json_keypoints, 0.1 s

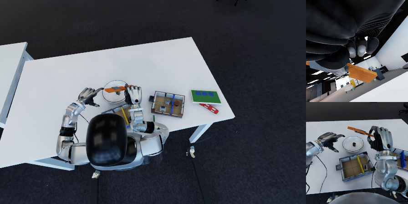R 310 -39 214, 78 47 -42, -57 26 -78, 7, tips -9 -86 129, -10 -106 128, 0 -81 80, 14 -82 76, 29 -85 72. L 341 127 120, 29 -43 -85, 80 -37 46, 85, tips -17 39 136, -20 146 128, 0 80 79, 14 84 74, 31 84 74. Camera -142 -125 831, 50 -6 -87, -14 -99 0
{"right": {"points": [216.9, -95.3, 263.7, 318.2, -42.4, 224.5, 302.5, -35.3, 203.1], "thumb": [-9.0, -86.3, 129.3], "index": [-10.0, -106.2, 127.8], "middle": [-0.1, -80.7, 80.0], "ring": [14.2, -82.4, 76.0], "little": [29.1, -84.6, 72.3]}, "left": {"points": [305.4, 178.9, 222.1, 382.7, 107.9, 143.9, 298.8, 147.0, 95.3], "thumb": [-16.7, 39.2, 135.6], "index": [-19.9, 145.7, 128.0], "middle": [-0.5, 80.2, 79.5], "ring": [14.3, 83.6, 74.1], "little": [30.7, 84.0, 74.4]}}

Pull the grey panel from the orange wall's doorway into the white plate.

{"right": {"points": [217.1, -95.1, 263.5, 316.0, -40.8, 221.5, 304.6, -35.7, 205.9], "thumb": [-9.1, -86.2, 129.4], "index": [-10.0, -106.2, 127.9], "middle": [-0.1, -80.6, 80.1]}, "left": {"points": [305.4, 179.0, 221.9, 383.5, 107.8, 144.0, 297.9, 147.6, 94.7], "thumb": [-16.7, 39.3, 135.6], "index": [-19.7, 145.2, 128.3]}}
